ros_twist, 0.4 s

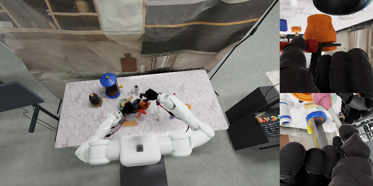R 412 -49 275, -30 77 -56, -92 -38 -4, 10, tips 11 -152 193, -4 -158 183, -12 -132 120, 20 -127 119, 24 -145 107. L 379 -10 143, -13 -78 -61, 80 -44 40, 21, tips -10 141 207, -4 164 191, -15 134 118, 3 130 109, 11 131 104. Camera -125 -11 1367, 48 -2 -88, -9 -100 -3

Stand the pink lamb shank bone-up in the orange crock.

right_twist: {linear: {x: 0.012, y: -0.009, z: -0.072}, angular: {x: 0.02, y: 0.03, z: -0.02}}
right_gripper: {position: 0.000}
right_thumb: {thumb_x: 0.000, thumb_y: 0.000, thumb_z: 0.000}
right_index: {index_x: 0.000, index_y: 0.000, index_z: 0.000}
right_middle: {middle_x: 0.000, middle_y: 0.000, middle_z: 0.000}
right_ring: {ring_x: 0.000, ring_y: 0.000, ring_z: 0.000}
right_little: {little_x: 0.000, little_y: 0.000, little_z: 0.000}
left_twist: {linear: {x: 0.000, y: 0.000, z: 0.000}, angular: {x: 0.00, y: 0.00, z: 0.00}}
left_gripper: {position: 0.000}
left_thumb: {thumb_x: 0.000, thumb_y: 0.000, thumb_z: 0.000}
left_index: {index_x: 0.000, index_y: 0.000, index_z: 0.000}
left_middle: {middle_x: 0.000, middle_y: 0.000, middle_z: 0.000}
left_ring: {ring_x: 0.000, ring_y: 0.000, ring_z: 0.000}
left_little: {little_x: 0.000, little_y: 0.000, little_z: 0.000}
